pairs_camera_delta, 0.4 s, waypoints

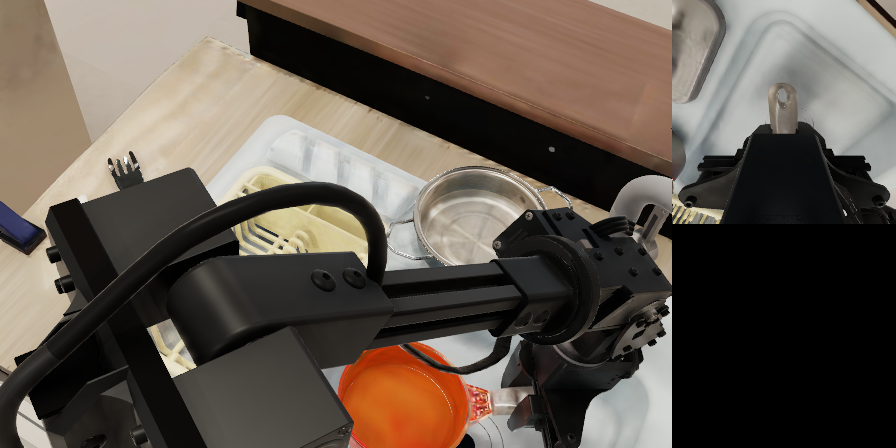R 127 117 558, -13 55 83, 5 84 -55, 20. Camera 614, 0 -58 -82

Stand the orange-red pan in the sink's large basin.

position x=-1 y=+23 z=+32 rotation rx=-0.2 ry=-0.1 rz=+2.3 grip=-20
